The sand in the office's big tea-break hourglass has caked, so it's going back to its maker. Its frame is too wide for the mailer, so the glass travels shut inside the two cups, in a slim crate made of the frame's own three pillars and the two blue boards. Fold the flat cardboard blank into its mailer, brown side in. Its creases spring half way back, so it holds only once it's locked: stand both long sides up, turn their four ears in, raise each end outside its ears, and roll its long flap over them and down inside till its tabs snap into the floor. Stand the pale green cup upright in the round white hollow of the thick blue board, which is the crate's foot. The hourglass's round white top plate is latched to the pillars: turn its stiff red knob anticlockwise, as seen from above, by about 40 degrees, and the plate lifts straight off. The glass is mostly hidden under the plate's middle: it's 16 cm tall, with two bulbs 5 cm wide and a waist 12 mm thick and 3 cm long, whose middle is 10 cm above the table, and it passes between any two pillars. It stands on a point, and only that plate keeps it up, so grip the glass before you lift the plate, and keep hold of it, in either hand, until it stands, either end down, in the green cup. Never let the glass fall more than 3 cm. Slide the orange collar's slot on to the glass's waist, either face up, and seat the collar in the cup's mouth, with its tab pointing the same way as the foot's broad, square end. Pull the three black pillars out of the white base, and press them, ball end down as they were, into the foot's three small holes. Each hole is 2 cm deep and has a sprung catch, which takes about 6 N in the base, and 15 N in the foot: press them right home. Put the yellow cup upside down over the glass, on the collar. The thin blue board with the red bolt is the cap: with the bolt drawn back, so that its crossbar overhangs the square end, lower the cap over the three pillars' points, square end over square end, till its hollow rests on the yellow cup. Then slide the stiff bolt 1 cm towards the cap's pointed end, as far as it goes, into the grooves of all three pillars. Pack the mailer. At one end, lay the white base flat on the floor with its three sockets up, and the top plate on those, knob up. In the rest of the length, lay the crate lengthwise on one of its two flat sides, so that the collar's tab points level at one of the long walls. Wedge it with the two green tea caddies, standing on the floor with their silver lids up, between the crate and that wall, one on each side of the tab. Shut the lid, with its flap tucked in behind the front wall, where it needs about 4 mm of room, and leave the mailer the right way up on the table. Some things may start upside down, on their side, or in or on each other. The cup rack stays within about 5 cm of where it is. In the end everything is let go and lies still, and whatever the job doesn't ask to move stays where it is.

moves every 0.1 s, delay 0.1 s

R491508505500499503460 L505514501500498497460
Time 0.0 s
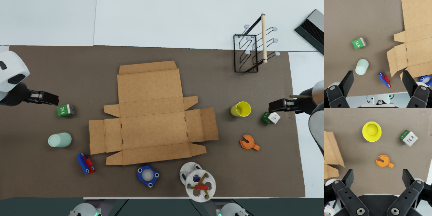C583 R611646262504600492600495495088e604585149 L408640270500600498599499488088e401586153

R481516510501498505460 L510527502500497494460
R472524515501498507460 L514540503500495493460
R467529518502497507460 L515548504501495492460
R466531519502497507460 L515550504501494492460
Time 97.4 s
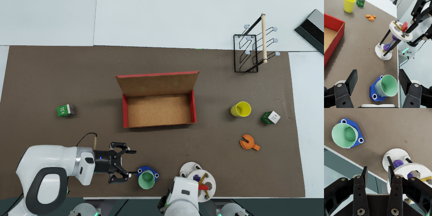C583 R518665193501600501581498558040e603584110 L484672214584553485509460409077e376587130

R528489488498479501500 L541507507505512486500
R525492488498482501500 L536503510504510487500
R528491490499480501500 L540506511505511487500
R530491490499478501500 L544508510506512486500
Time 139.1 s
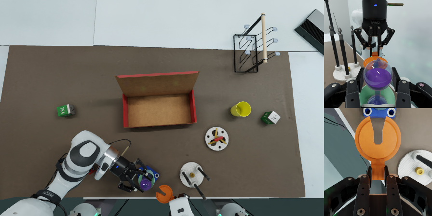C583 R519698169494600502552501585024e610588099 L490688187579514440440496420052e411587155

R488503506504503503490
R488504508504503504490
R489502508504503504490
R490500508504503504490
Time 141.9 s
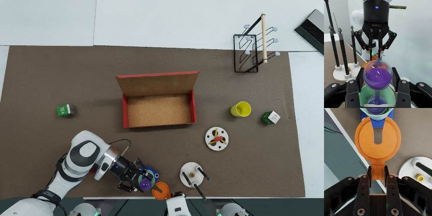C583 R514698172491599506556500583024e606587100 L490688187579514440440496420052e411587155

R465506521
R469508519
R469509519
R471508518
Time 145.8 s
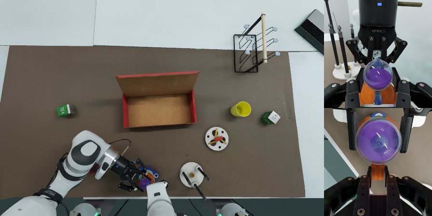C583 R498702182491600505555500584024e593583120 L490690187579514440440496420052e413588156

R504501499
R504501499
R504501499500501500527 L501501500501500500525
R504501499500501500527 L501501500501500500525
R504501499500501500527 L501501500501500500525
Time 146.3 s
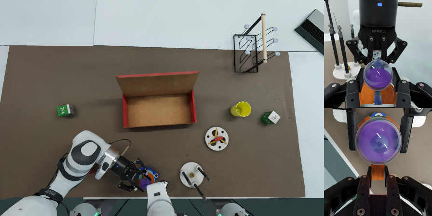C583 R499702182492600505555500583032e593583120 L490690187579513440440496420059e413588156

R503500499500501500518 L500501501501499500518
R500496500500501500505 L498500504501498500506
R498494500 L498499505
R498494500 L497499505
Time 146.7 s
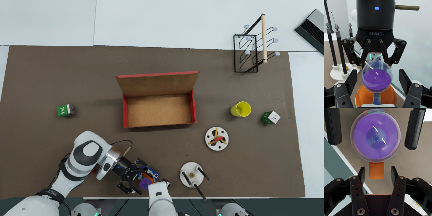C583 R500704181492600505556500583050e593583120 L491690186578513439439495421077e414588157

R498494500 L497499505
R498494500 L498499503
R499496499 L499498502
R501497499 L500498500
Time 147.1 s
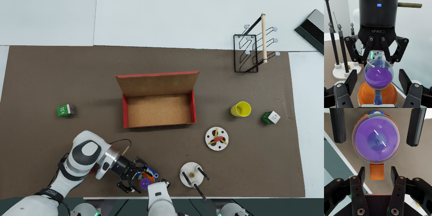C583 R499702182491599506556500583050e593583119 L490690188579514440440496420077e413588157

R502499498 L500498499
R502490498 L492496504
R502481497 L485495510
R503467497 L473493518
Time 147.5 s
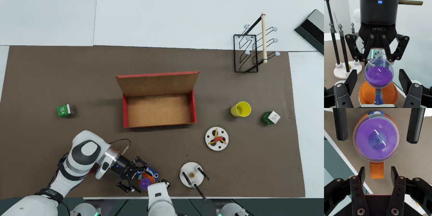C583 R499701181493600506556500583050e594584117 L489690189580514442441496419077e413588157

R504456497 L464491523
R504465498 L468492516500504500500
R510466503493494503460 L474484511506507504460
R517468508486488504460 L481477505513511508460
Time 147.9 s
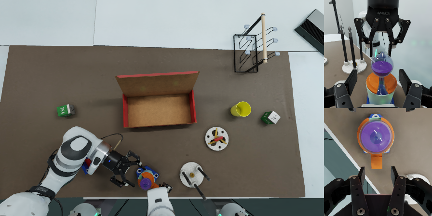C583 R501689181493600506557499582049e597584113 L482688196581515444443498418076e410587156

R526475519481485505460 L487468502518512510460
R529483528479485505467 L491459501521511511476
R522494523483488505483 L494462497517508509490
R520504523482487504490 L497462494517508509500
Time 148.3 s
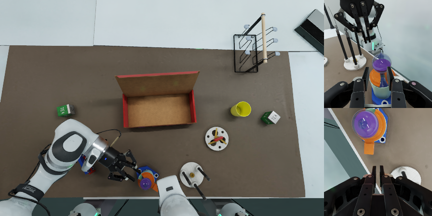C583 R511680187490599488546515587000e600584114 L480680199574532440435508424036e401585150

R520511524481486504500 L498466493517509510500
R515512522483488503500 L499475493514508509500
R517515528481488504500 L504475493516508510500
R520518530480487504500 L507476493518508511500
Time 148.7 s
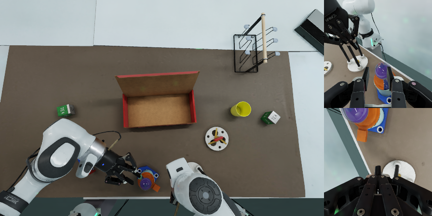C583 R519681192490596473536529589000e599583122 L481670198568545442430516430036e391584141

R516517526482489504500 L507480493515507511500
R519520528481489504500 L511479491516507511500
R522523528480488504500 L513480491518507511500
R519521524483489504500 L511484492516506510500
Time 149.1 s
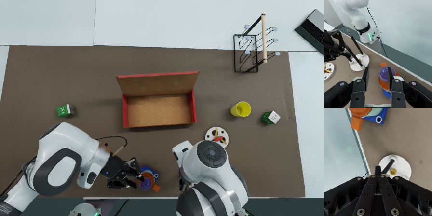C583 R527684198491589456526545586000e596583134 L486664197561559446424522438036e387584136

R523526526483488504500 L514485491517506511500
R527530525482487503500 L516486491518507512500
R524528522485488502500 L513489493516506510500
R526535518483487502500 L518490492517506511500
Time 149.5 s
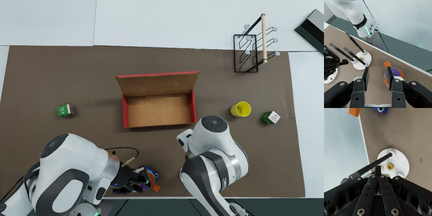C583 R534688203493581442515559580000e593585147 L492660194553571453419526448036e385584133

R529541513482486502500 L520492493519506511500
R525537510485488502500 L515494494516505510500
R520538502483487502500 L520494492518506511500
R516537493481485503500 L522495493520507512500
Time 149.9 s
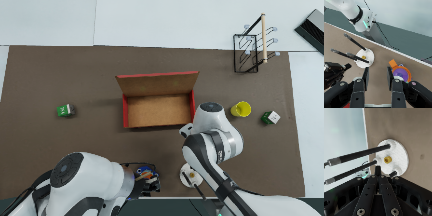C583 R541695204497571430506571571000e590589159 L499657191545581463414528457036e386584131

R512539482485488502500 L526497493522507512500
R509542476491491501500 L529499493523507512500
R508537477495494500500 L524501496518505510500
R507535474498495500500 L526505498519505511500
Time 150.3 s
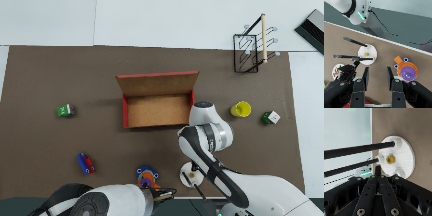C583 R543703197502561421500579561000e588593166 L508656187536591478409529470036e389584129

R507535473500496500500 L529508501521506512500
R507533476501497501500 L535512502523507513500
R507530477501498501500 L541515501524508514500
R506526484 L543519502524508514500
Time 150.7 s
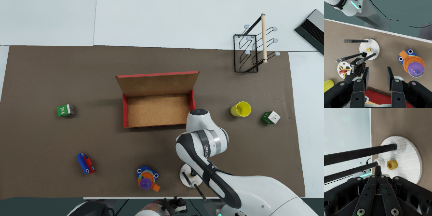C583 R543710191504560420500580560000e588593166 L515657185526596497405525483036e393583129

R505523490502498502500 L543522504524507514500
R503520495502498502500 L540525508523507513500
R503518496502499502500 L535525510521506511500
R503516497 L528522512518505509500
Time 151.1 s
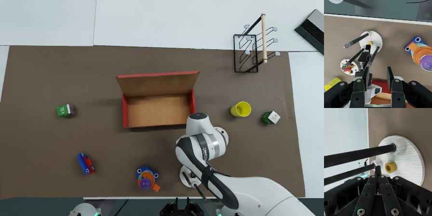C583 R544712189504560420500580561000e587593166 L526663183516597518401517497036e402583131

R503516497 L521520513516504508500
R503516497 L515517513515504507500
R503516497 L512514513514503506500
R503516497 L511512511513503506500
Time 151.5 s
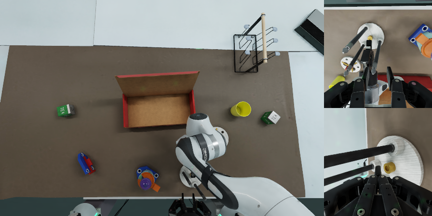C583 R544713189504561421500579561000e587593166 L530668185511595530401510504036e409583133

R503516497 L509509509510502504500
R503515497 L508509509511502505500
R503515497 L508509511513502505500
R503515497 L507511511514503506500
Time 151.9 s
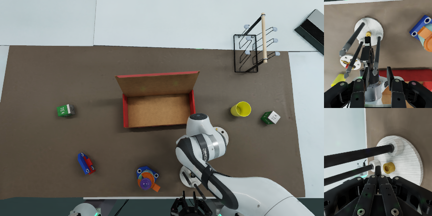C583 R544713189504561421500579561000e587593166 L531670187509592539401506509036e411584134

R503515497 L506512509514503506500
R502513497 L505510507510502505500
R502509498 L503508506507500503500
R500506500 L501505507505499502500
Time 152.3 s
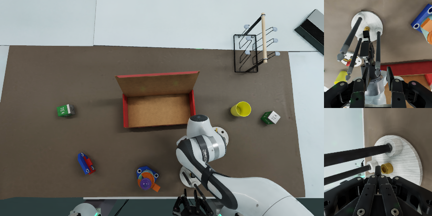C583 R544716188504562421498579562000e587593166 L532673187508588546401502513036e413584134

R500503502 L500503508504498502500
R500502502 L500502507504498502500
R500501502 L500502507504498502500
R500501502 L501503506503499502500
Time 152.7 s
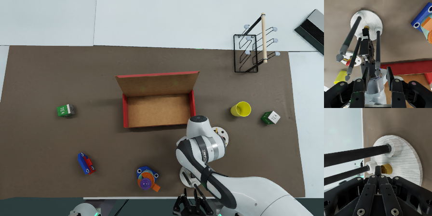C583 R544717188504562421498579562000e587593166 L532673188507587548401501512036e414584134

R500500502 L502503503
R500500502 L502501502
R500500502 L502499501
R500501502 L502498501
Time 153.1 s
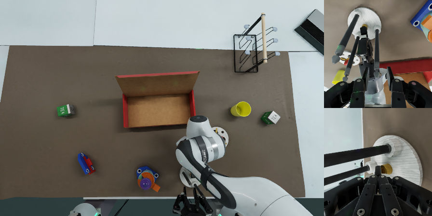C583 R544717188504562421498579562000e587593166 L532674189505587549401500512036e415584135

R500501502 L501498501
hold
hold
hold
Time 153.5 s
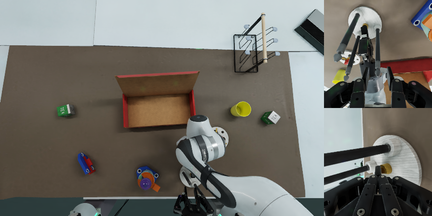C583 R544717188504561421498579561000e587594166 L533673189505587549401500512036e415584135

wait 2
R500502501 L500508505
R500503501 L500515509
R500503501 L501515509
R500504501 L502516509
R501505501 L503515508
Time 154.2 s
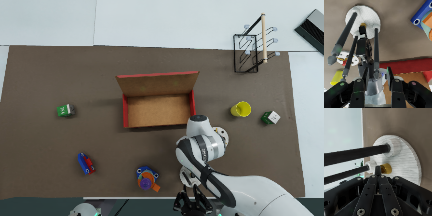C583 R544717188504561421498579561000e587594167 L532676191504587550401498511036e417585136

R501506501 L503514508
R501506501 L502513508
R501507502 L502513508
R501507502 L501512507
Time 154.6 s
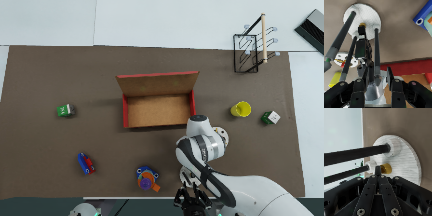C583 R544717188504561421498579561000e587594167 L533680193504587550401498511036e419585137

R501508502 L501511506
R502509502 L500511506
R502510502 L500509505500501497500
R502510502 L499508504500501497500
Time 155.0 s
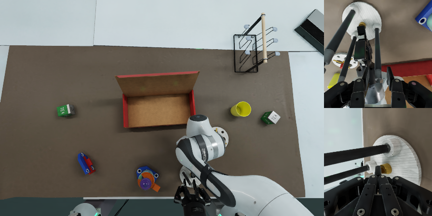C583 R544717188504561421498579561000e587594167 L534682194504587550401498511036e420586138

R502510502 L499507503
R502510502 L498505502
R502510502 L498504502
R502510502 L498504502
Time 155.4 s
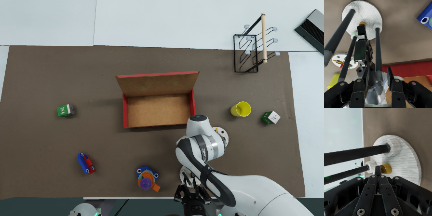C583 R544717188504561421498579561000e587594167 L534683195504587550401498512036e421586139

R502510502 L498504501
R502510502 L498504501
R502510502 L497503501
R502510502 L497501500
R502510502 L497498500
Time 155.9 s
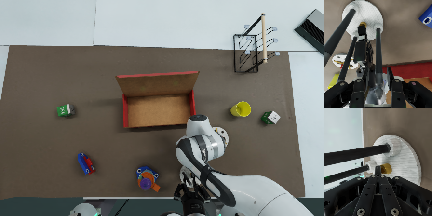C583 R544717188504561421498579561000e587594167 L534685195506587549401500512036e421586139

R502510502 L498497499
R502510502 L498496499
R502510502 L498496499
R502510502 L498496499
R502510502 L498496499
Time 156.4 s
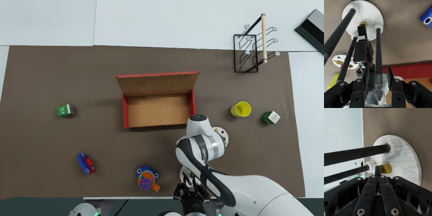C583 R544717188504561421498579561000e587594167 L534685195506587549401500512036e420586139

R502510502 L497498499
R502510502 L498499499
R502510502 L498500499
R502510502
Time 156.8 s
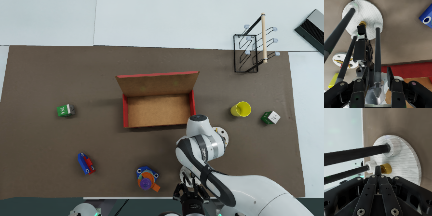C583 R544717188504561421498579561000e587594167 L533684195506587550401500512036e420586138

R502510502
R502510502
R502510502
R502510502 L501500499500500501464
R502510502 L501500500500500501464
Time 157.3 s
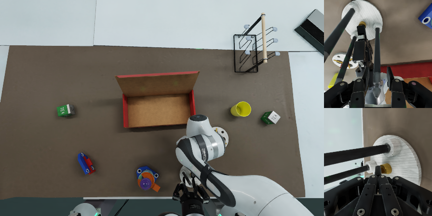C583 R544717188504561421498579561000e587594167 L533684195506587550401500512035e420586138

R502510502 L500500500500500501465
R502510502 L500500501500500501481
R502510502 L500500501500500501488
R502510502 L500500501500500501488
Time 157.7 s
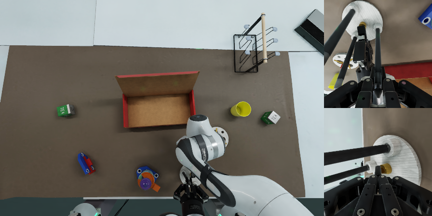C583 R544717188504561421498579561000e587594167 L533684195506587550401500512013e420586138

R502510502 L500500501500500501488
R502510502
R502510502
R502510502
R502510502
R502510502
R502510502
R502510502 L501496501
R502510502 L501492501
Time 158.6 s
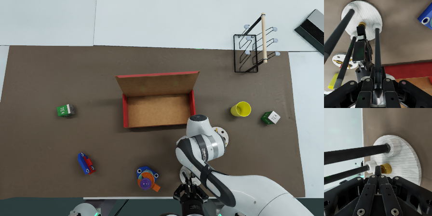C583 R544717188504561421498579561000e587594167 L533684195506587550401500512013e420586138

R502510502 L502485501
R502510502 L502479501
R502510501 L501468501
R502510501 L501460500
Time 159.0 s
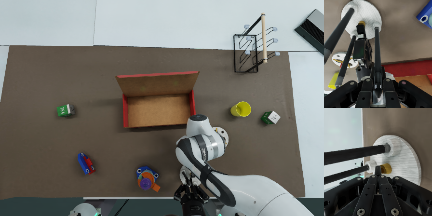C583 R544717188504561421498579561000e587594167 L533681195504586551401498512013e419585138

R502510501 L500452499
R502510501 L500447496497500497490
R502510501 L491450506497495497490
R502510501 L482454518497490497490
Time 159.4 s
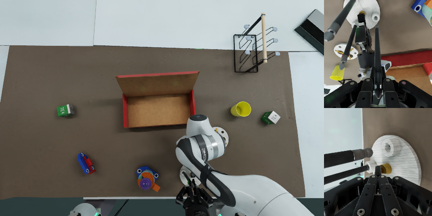C583 R544717188504561421498579561000e587594167 L532666198503585552401497511013e416585136

R502510501 L471468521497488497490
R502510501 L466481519496488497490
R502510501 L465491513496490497490
R502510501 L461497508496490497490
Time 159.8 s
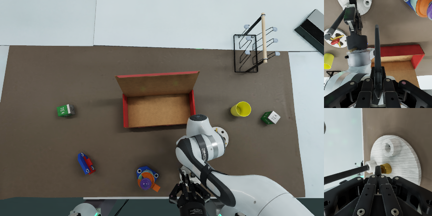C583 R544717188504561421498579561000e587594167 L523657206496585552400497498013e412584135

R502510501 L457501505497489496490
R502510501 L456504502497489496490
R502510501 L453506499498488495490
R502510501 L451508497498488495490
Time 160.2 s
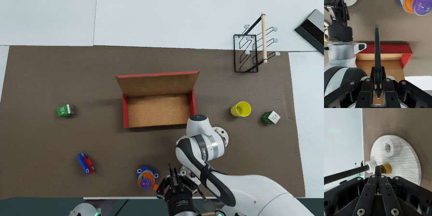C583 R544717188504561421498579561000e587594167 L511656211490585551401496487013e406583133

R502510501 L453509495498488495490
R502510501 L452511494498488495490
R502510501 L451512493498488495490
R502510501 L453513492498488495490
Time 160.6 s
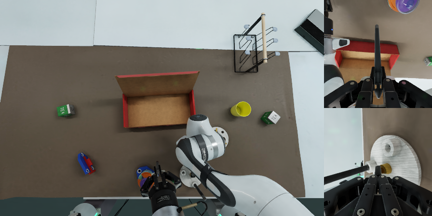C583 R544717188504561421498579561000e587594167 L497658213484585550403496476013e400583130

R502510501 L453516489498488495490
R502510501 L455517487499488495490
R502510501 L459518486499489495490e473505472
R502510501 L470514486499492494490e479504475
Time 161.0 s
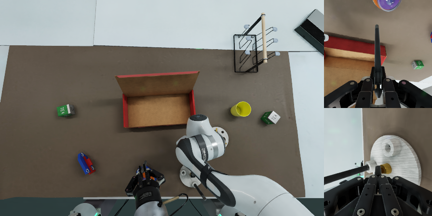C583 R544717188504561421498579561000e587594167 L484662212478585548406496465013e393583126

R502510501 L477514484499493494490
R502510501 L483514483500493494490
R502510501 L487514482500494495490
R502510501 L490514483500494495490
